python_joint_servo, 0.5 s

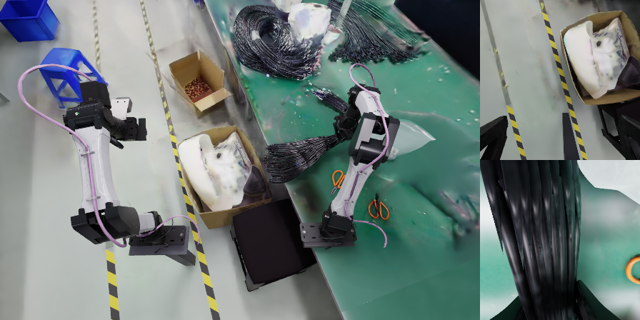R joints -16 123 100 -70 0 58, 380 -419 82, -8 2 -100, -96 -28 7, 28. L joints 14 74 90 -80 5 10, 269 358 308, 44 1 -90, 3 -100 0, 90. Camera -195 13 990, 47 -1 -88, -2 -100 0
right.servo_j([-0.278, 2.154, 1.737, -1.229, 0.004, 1.015])
right.gripper.move(0.028)
left.servo_j([0.237, 1.297, 1.568, -1.397, 0.091, 0.181])
left.gripper.move(0.090)

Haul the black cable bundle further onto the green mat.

right.servo_j([-0.349, 2.263, 1.964, -1.176, 0.059, 1.064])
right.gripper.move(0.000)
